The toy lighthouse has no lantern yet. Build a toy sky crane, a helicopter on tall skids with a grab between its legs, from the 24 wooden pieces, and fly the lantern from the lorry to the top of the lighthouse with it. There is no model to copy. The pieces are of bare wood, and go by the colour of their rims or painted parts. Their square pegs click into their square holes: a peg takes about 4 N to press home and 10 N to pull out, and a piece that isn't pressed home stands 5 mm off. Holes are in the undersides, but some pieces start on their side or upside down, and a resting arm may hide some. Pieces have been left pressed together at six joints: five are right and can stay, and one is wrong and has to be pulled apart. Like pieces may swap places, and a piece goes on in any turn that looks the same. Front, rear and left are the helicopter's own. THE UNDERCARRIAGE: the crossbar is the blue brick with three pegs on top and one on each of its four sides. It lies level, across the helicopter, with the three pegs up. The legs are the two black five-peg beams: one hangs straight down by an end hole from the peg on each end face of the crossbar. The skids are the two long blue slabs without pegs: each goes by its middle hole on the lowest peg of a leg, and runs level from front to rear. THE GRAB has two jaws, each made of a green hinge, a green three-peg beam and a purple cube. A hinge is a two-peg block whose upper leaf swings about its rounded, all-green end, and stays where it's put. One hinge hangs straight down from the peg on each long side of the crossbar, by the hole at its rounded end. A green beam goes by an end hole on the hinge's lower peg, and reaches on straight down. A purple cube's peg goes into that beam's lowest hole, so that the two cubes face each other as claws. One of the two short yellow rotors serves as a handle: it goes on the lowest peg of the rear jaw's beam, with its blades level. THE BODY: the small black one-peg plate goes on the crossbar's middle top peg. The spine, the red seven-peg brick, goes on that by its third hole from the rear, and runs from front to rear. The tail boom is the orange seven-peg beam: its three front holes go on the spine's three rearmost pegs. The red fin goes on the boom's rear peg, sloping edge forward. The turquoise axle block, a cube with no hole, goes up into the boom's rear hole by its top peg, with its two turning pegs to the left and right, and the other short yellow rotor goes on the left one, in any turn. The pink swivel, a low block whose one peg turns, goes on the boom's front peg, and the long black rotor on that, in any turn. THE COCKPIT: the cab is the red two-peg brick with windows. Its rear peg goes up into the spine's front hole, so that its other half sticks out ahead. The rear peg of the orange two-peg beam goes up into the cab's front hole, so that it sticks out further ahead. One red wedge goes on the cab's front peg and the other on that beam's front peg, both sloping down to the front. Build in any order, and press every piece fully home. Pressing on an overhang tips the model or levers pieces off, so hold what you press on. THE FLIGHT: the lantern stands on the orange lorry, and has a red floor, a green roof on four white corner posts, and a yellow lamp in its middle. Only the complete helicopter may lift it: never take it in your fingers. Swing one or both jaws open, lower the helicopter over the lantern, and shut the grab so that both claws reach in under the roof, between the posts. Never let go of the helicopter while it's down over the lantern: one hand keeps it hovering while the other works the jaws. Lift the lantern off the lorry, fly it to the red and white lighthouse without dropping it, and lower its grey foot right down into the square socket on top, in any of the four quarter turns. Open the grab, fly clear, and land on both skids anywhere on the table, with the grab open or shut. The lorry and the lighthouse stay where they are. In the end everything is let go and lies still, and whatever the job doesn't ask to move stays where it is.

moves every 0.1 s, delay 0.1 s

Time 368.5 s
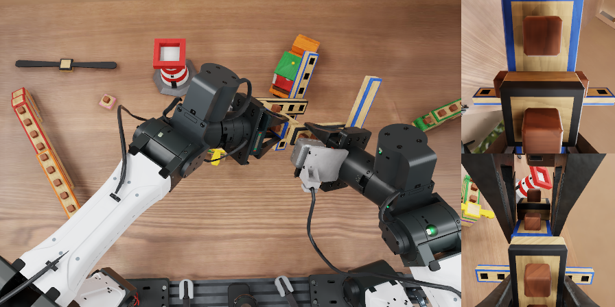C571 R533657310446548569524431568031 L525656318580556524527432568031

L498491498
L498491498
L498490499
L499489499
L499491500
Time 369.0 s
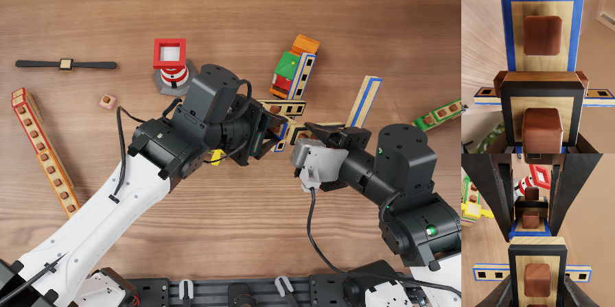C571 R533657310446548569524431568031 L524656317579556524527433569031

L500493500
L501495501
L501496501
L501496501
hold
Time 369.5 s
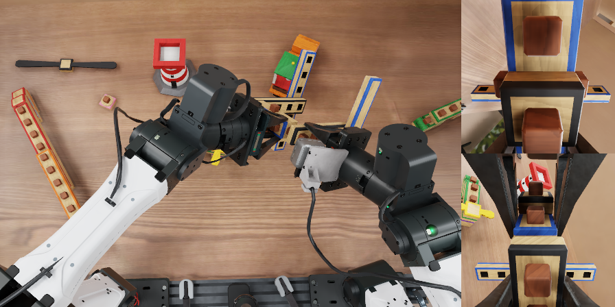C571 R533657310446548569524431568031 L524655317579555525526432569031

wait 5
L500500499
hold
hold
hold
hold
L500500499
L500499499
hold
hold
hold
hold
L507493491500503498490
L513487482499506496490
L518480473499511493490
